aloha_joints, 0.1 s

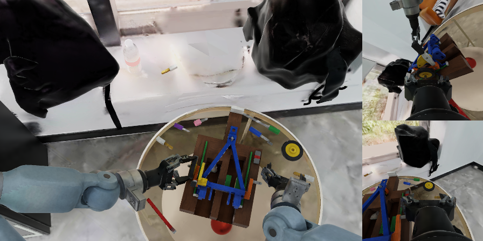R joints -136 -48 76 118 123 17 55, 538 -157 155, 72 2 -69, 2 -100 -1, 93. L joints -19 -18 93 -120 -6 5 -17, 434 106 152, 64 -63 -43, -61 -8 -79, 72. Camera 129 17 1232, 37 15 -92, 39 -92 0
[-0.328, -0.306, 1.629, -2.096, -0.098, 0.085, -0.301, 0.69, -2.382, -0.843, 1.328, 2.059, 2.153, 0.292, 0.965, 0.90]

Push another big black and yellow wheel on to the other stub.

[-0.356, -0.306, 1.612, -2.090, -0.181, 0.072, -0.219, 0.64, -2.421, -0.885, 1.349, 1.943, 2.193, 0.269, 0.930, 0.90]
